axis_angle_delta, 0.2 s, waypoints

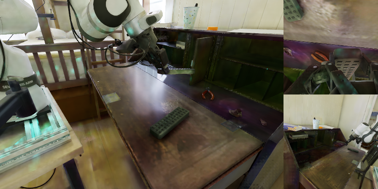R 453 -316 113, 44 -29 -85, 26 95 -18, 47. Camera 38 -672 288, 57 67 -47, 76 -65 0

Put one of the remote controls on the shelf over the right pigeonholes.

position: 2.4 -3.1 1.7; rotation: 0.50 -0.64 -0.58 3.2; gripper: 0.7
